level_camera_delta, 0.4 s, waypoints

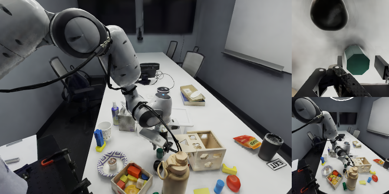R 72 623 555, -1 100 0, -77 0 64, 58. Camera 664, 0 46 89, 100 0 0

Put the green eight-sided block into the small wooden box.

R503503501500500499500
